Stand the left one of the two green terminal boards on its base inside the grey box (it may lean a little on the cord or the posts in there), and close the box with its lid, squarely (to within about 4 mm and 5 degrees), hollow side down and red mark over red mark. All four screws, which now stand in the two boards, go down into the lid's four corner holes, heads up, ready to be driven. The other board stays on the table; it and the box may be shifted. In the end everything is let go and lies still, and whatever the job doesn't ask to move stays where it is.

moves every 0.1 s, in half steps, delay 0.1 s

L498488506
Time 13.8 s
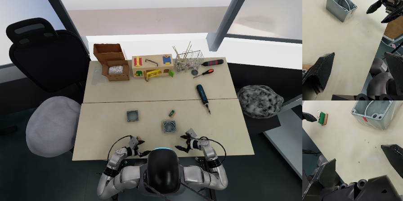C565 R541748293425561525554535577080e585715240 L494743285586541529548453426080e441718231

L493476512
L490466523500502503500
L484464531501506508500
L477482543503514522500
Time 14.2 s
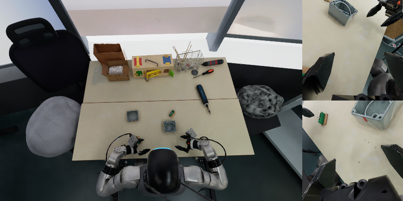C565 R541748293425561525554535577080e585715240 L493739288586543529548454425080e439717235

L470500552501520534500
L461518571502530550500
L449530582501536564500
L438540593502538572500
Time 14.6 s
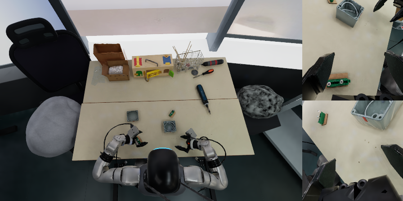C565 R541748293425561525554535577080e585715240 L489737300578560518542470414080e435711253

L431548593500538576500
L429548592501538577500
L427546588504536576500
L434538575504530566500
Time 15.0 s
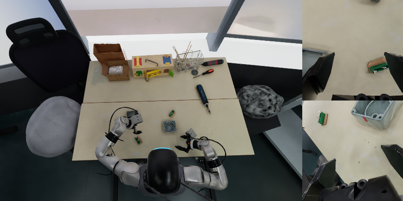C565 R541748293425561525554535577080e585715240 L481742317549587504526490404080e440701275

L439526569506526555500
L454514553505518539500
L463504542505512529500
L478496526505504516500
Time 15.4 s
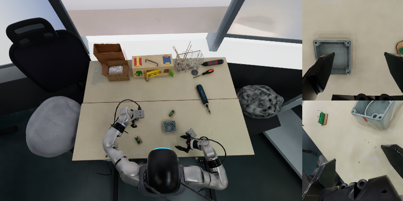C565 R541748293425561525554535577080e585715240 L473748327522598499512497401080e448699285

L488488519505500506500e505482506
L495486514e500482503
L499486512
L500488510
